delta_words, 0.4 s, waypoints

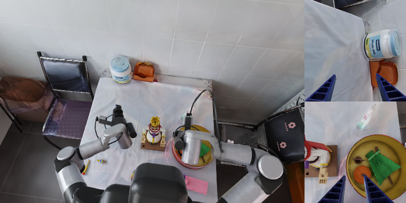R 194 961 344, 8 84 54, 99 -2 -11, 31. L -204 1067 536, -32 53 78, 17 -78 60, 66. Camera 1264, 2 87 49, 100 -2 0

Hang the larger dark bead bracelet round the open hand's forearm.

R right 0 tipaway 0 open 1 L right 26 down 55 near 73 tipnear 14 ccw 18 tipright 13 open 8
